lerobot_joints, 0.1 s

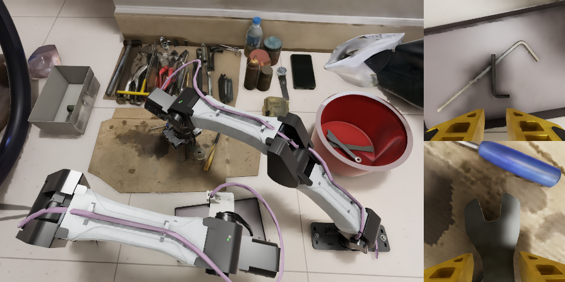R joints 62 146 135 -65 6 20, 275 115 43, 21 16 -96, 65 -76 2, 36. L joints -99 113 92 -71 -15 -99, -13 -9 91, 27 -1 -96, 0 -100 1, 17. Camera -83 -6 722, 46 4 -89, 4 -100 -2
{"right_j1.pos": 61.7, "right_j2.pos": 146.3, "right_j3.pos": 135.3, "right_j4.pos": -65.1, "right_j5.pos": 6.4, "right_j6.pos": 20.4, "right_grip.pos": 39, "left_j1.pos": -98.6, "left_j2.pos": 113.4, "left_j3.pos": 92.2, "left_j4.pos": -70.8, "left_j5.pos": -15.2, "left_j6.pos": -99.1, "left_grip.pos": 18}

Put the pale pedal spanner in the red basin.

{"right_j1.pos": 61.5, "right_j2.pos": 140.7, "right_j3.pos": 132.9, "right_j4.pos": -64.0, "right_j5.pos": 6.6, "right_j6.pos": 19.6, "right_grip.pos": 0, "left_j1.pos": -98.6, "left_j2.pos": 113.4, "left_j3.pos": 92.2, "left_j4.pos": -70.8, "left_j5.pos": -15.2, "left_j6.pos": -99.1, "left_grip.pos": 19}
